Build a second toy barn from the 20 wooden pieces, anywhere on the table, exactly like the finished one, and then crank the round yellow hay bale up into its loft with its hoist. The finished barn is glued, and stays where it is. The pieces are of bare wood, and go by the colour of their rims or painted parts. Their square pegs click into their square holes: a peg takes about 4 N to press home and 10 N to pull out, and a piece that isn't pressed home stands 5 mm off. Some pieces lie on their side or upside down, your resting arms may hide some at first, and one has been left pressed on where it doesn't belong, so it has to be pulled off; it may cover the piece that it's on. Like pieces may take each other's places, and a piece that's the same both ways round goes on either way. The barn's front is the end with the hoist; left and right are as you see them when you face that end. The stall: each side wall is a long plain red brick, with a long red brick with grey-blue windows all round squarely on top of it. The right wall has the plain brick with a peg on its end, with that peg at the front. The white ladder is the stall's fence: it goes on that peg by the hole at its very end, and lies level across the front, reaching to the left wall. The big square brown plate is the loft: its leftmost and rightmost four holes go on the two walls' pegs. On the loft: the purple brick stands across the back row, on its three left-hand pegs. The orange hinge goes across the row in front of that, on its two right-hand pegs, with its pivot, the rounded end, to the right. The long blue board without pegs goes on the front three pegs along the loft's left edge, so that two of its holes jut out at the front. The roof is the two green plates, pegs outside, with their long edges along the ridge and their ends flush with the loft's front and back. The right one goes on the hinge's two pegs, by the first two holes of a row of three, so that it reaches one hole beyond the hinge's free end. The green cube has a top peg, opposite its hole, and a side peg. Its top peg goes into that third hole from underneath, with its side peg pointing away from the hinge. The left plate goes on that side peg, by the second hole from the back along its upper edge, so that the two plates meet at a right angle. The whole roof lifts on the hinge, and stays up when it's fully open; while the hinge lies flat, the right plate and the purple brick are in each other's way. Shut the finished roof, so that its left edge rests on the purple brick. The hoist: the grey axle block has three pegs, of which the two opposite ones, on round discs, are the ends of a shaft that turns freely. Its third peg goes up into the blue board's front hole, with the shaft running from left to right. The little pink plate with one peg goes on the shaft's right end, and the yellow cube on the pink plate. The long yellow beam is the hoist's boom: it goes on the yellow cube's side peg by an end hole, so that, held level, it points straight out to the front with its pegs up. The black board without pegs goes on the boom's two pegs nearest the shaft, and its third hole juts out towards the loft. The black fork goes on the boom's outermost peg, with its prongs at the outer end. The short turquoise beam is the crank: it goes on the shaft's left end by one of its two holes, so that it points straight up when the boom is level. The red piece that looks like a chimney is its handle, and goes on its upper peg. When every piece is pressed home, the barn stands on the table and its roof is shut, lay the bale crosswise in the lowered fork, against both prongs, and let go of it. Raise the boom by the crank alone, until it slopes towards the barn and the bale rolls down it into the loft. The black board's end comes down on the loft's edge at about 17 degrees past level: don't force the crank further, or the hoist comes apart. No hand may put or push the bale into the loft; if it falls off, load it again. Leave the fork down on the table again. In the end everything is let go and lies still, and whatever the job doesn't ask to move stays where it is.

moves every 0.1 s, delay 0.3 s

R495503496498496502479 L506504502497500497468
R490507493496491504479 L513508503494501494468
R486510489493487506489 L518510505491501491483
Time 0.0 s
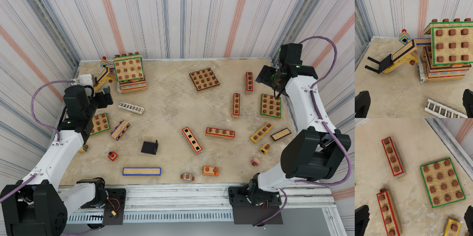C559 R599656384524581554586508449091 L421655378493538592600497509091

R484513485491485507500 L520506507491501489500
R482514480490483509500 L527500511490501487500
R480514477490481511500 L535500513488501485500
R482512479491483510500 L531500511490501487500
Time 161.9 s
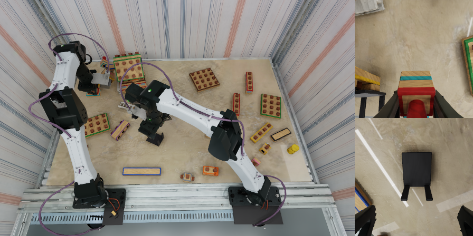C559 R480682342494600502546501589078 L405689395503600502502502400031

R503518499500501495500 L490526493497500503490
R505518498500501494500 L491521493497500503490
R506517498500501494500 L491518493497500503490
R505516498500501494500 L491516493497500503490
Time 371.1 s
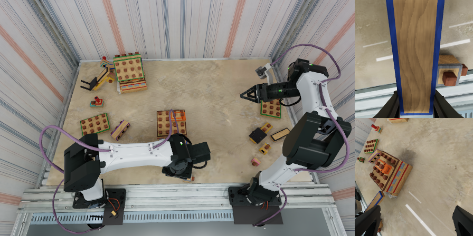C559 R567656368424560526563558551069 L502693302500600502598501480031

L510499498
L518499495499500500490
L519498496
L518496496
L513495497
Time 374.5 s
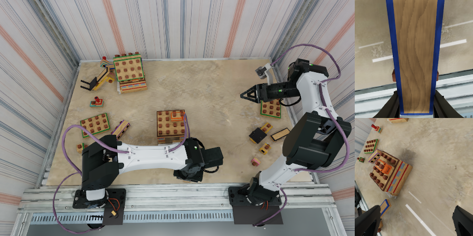C559 R567656368424560526563558551069 L512696299500600501598500480031

hold
hold
L500501501
L500503501
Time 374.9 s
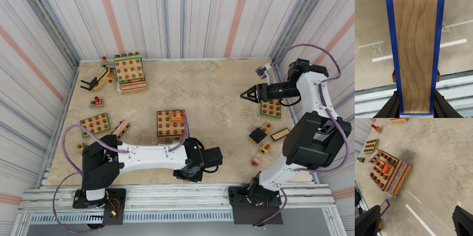C559 R567656368424560526563558551069 L512697300500600501598500480031

L500503501
L500502501
hold
hold
L496508499499500503490
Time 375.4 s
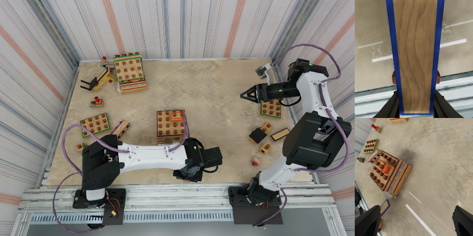C559 R567656368424560526563558551069 L512697300500600501598500480031

L493515498498500505490
L487524497498500508490
L481530496498500510490
L482527497496500510490
L482526498494500509490
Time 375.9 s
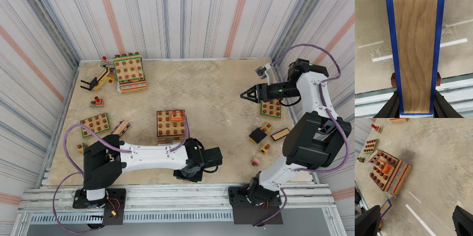C559 R567656368424560526563558551069 L512699300500600500598500479031

L484525498496500510490
L486525497498500512490
L485526495501500512490
L484525494503500512490
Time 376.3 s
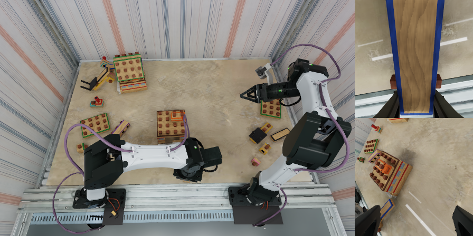C559 R567656368424560526563558551069 L512699300500600498598499479031

L482526494503500509490
L479526495503500508490
L479525496500500507490
L480525497498500507490
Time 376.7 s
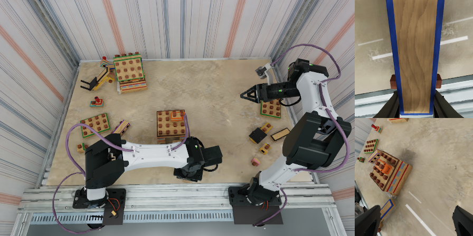C559 R567656368424560526563558551069 L512699300499600498598500479031

L492511499499500504490
L504497500501500500490
hold
hold
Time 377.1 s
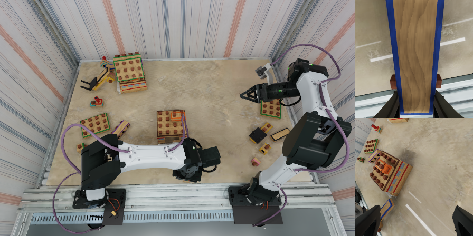C559 R567656368424560526563558551069 L512699300502600499598498479031

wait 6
L497487499499500503490
L492474498499500503490
L493465498
L495458499
L496458500500500499490
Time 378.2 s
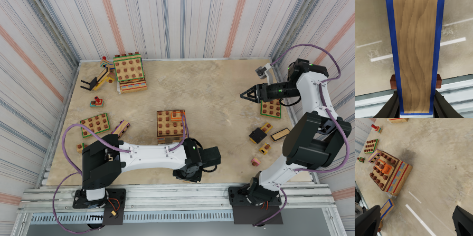C559 R567656368424560526563558551069 L511698300500600499598500479031

L496461501
L492465502
L491464504
L489460506500499498490
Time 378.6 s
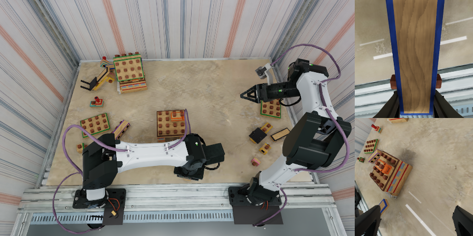C559 R567656368424560526563558551069 L512691300499600499598501479031

L487456508500499499490
L483447512500498498490
L480441515501497498490
L470440525501495498490
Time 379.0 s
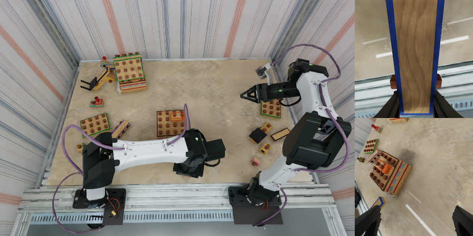C559 R567656368424560526563558551069 L511686302497600498598503480031

L463442533502494497490
L459457536502492497490
L460470533503492497490
L465480528503494496490
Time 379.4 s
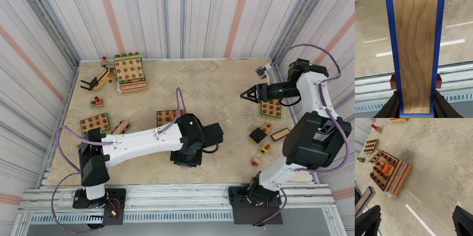C559 R567656368424560526563558551069 L507674311499600498599501486031

L467497522503495497490
L469510519503495498490
L476514517504496497490
L488506514505498495490
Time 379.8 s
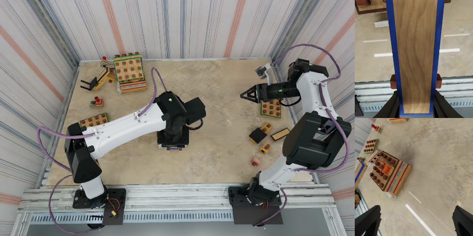C559 R567656368424560526563558551069 L496670322500600499600500497031

L493502512506499494490
L493500509506499494490
L491501507505499495490
L491500506505498496490
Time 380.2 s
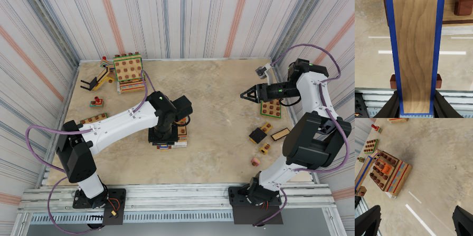C559 R567656368424560526563558551069 L489678326497600497600503502031

L495498505505499495490
L496497504505500496490
L497496503505500496490
L498494503505500496490
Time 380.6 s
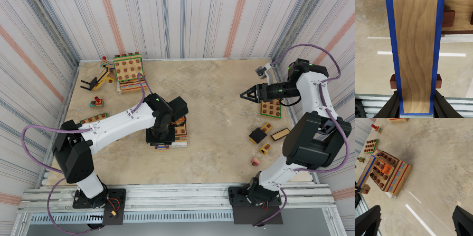C559 R567656368424560526563558551069 L486682327497600497600503504031

L497494502504500496490
L496495501504500497490
L496496500503500498490
L496495500503500498490
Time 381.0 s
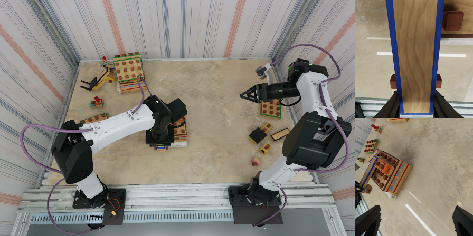C559 R567656368424560526563558551069 L486684327497600497600503504031

L495495500
L495495500
L496495499
L496495499
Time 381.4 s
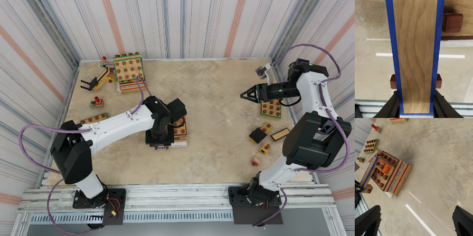C559 R567656368424560526563558551069 L486684327498600498600502504031

L495494499
L496494499
L497494500
L499495501
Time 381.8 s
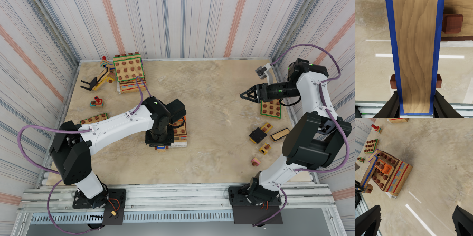C559 R567656368424560526563558551069 L485684327499600499600501504031

L499497501
L499498501
hold
hold
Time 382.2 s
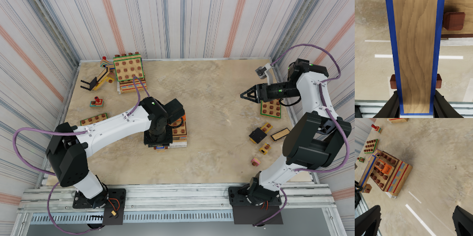C559 R567656368424560526563558551069 L485683327500600500600500504031

L500502501
L500505501
L500505501
L500504502
L502502503
L502502503
L502502503
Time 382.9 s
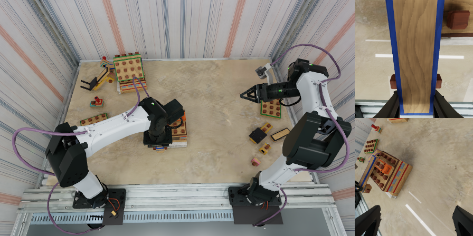C559 R567656368424560526563558551069 L484684327499600499600501504031

L502502503
L502502503
L502502502
L501502502
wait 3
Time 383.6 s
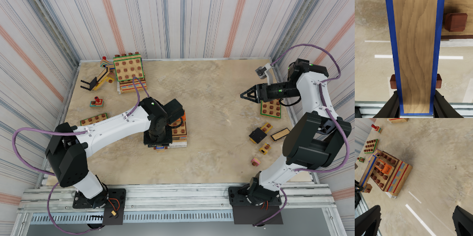C559 R567656368424560526563558551069 L485684327500600500600500504031

hold
hold
L500502500
L500504500
L500504500
L500503500
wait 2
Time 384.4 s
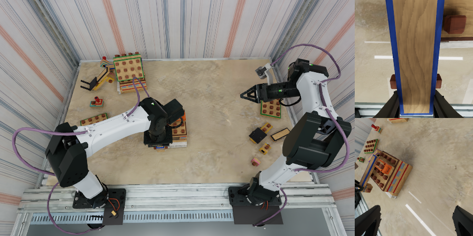C559 R567656368424560526563558551069 L485684327500600501600500504031

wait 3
L501502500499499500490
L501503499
L500503499
L500503499
L501503499
L501503499
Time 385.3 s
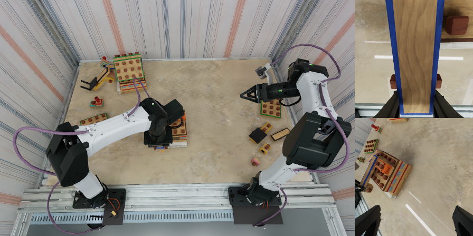C559 R567656368424560526563558551069 L485685327500600500600500504031

L500503499
L500503499
L500503499
L500503499
L500503499
L501502499
L502502499
L502502499
L503502499
L503502499
L503502499
L503502499
L503502499
L503502499
L502502499
L502500499
L502497499
L502497499
L501498501500501498490
L500499503
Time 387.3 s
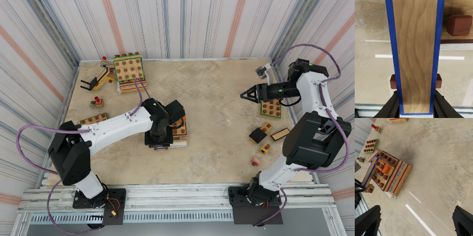C559 R567656368424560526563558551069 L485686327499600499600501505031

L500499504
L499499505
L500499507
L500499510500502499490
L500499513
L501499515
L502499517
L503498518500502498490
L503498519
L503498519501502498490
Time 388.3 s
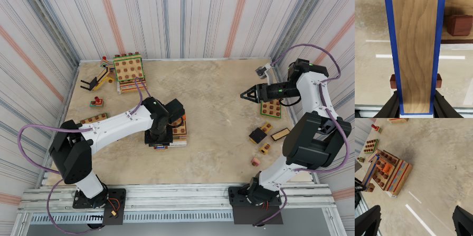C559 R567656368424560526563558551069 L485686329499600498600501504031

L503498519502502498490
L504498520502502498490
L504498518502502498490
L504497518502502498490
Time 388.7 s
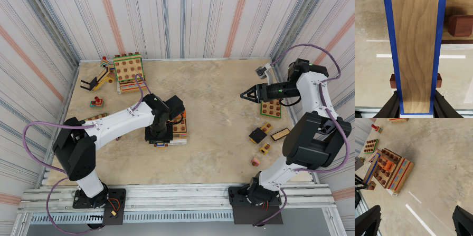C559 R567656368424560526563558551069 L485686331498600497600502503031

L504497518503502498490
L504497518503502497490
L504497518503501497490
L505497518503501497490
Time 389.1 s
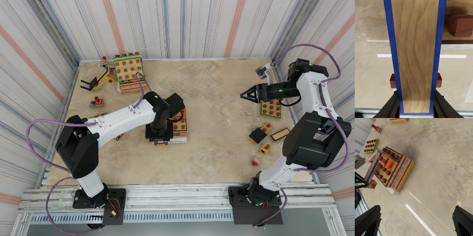C559 R567656368424560526563558551069 L485686333498600496600502502031

L505497517503501497490
L505497516503501497490
L505497514503501497490
L504498514503501497490
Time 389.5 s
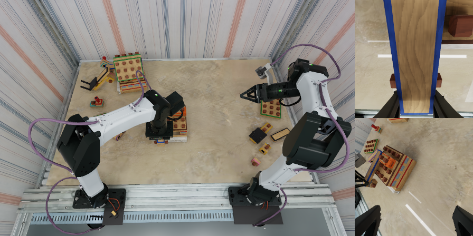C559 R567656368424560526563558551069 L485686335498600496600502502031

L504497513503501497490
L504497513503501497490
L504497513503501497490
L504497513503501497490
L504497513503501497490
L502499507501500499490
L500500500500500500490
L499500500500500500514
L500500501500500500513
L500500501500500500512
L498499500
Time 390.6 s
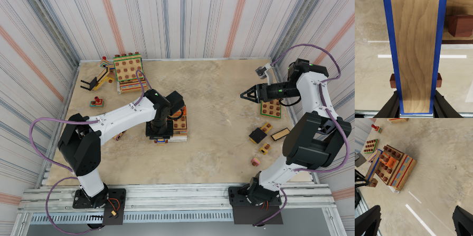C559 R567656368424560526563558551069 L485686335498600496600502502031

L498497499
L497497499
L496487498499500501500
L494478496498500502500
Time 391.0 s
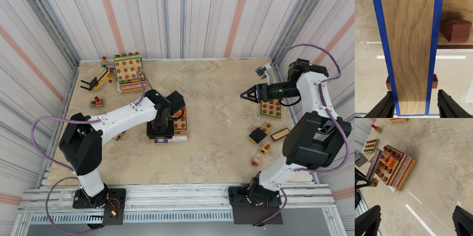C559 R567656368424560526563558551069 L486687336498600497600502502042

L494473501499500501500
L496472505501501501500
L496478511502500500500
L496483515502501501500
L495488512
L495492507
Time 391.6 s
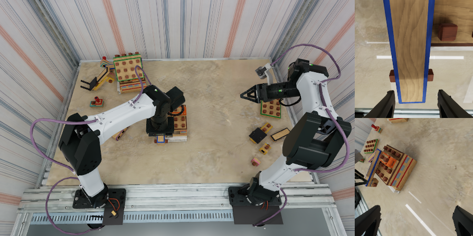C559 R567656368424560526563558551069 L486681337500600498600500503042

L495494500
L496494499
L497495500500502501460
L497497500501502501460
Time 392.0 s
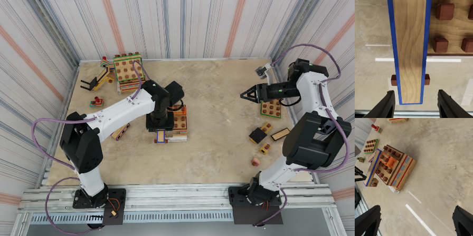C559 R567656368424560526563558551069 L486680340500600499600500503042

L498497513503501500479
L499495526506501499500
L499493538508501499500
L499494539508500499500
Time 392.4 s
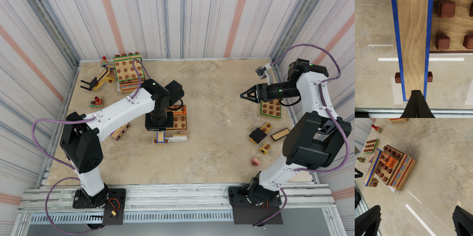C559 R567656368424560526563558551069 L485679341498600500600502501000

L500496535507501499500
L500497526506501499500
L501499522505501498500
L502500520505500498500
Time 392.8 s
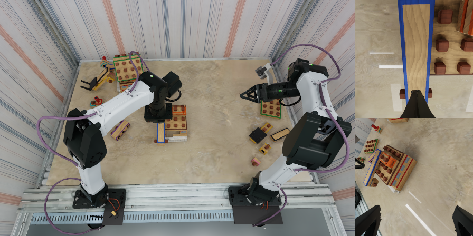C559 R567656368424560526563558551069 L484676352499600506600501502000

L504500520505499497500
L505501519505499497500
L506500516505499497500
L506503513505500497500
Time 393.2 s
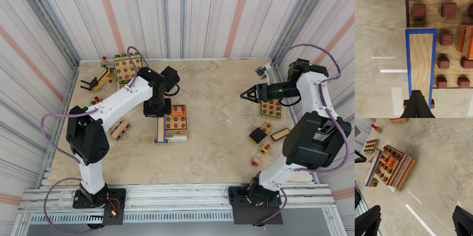C559 R567656368424560526563558551069 L483676356498600508600502501000

L507505510504500497500
L506508509504499497500
L505510507503499497500
L504510506502499498500
